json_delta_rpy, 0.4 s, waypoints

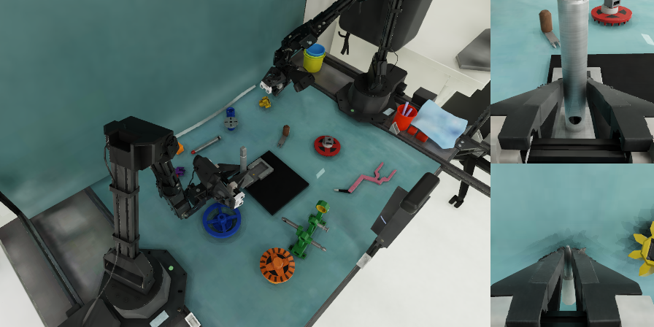R 263 -279 16, 15 1 -99, -1 100 1, 4. L 64 80 66, -4 -99 -15, -100 5 -2, 17. Camera -332 450 824, 43 -42 -80, -69 -72 0

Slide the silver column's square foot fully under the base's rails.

{"right": {"position": {"x": -0.5, "y": -0.5, "z": -1.2}, "rotation": {"roll": -0.1, "pitch": 0.1, "yaw": -0.2}, "grip": 0.00}, "left": {"position": {"x": -3.3, "y": -4.9, "z": -3.9}, "rotation": {"roll": -0.8, "pitch": -0.2, "yaw": -0.3}, "grip": 0.02}}
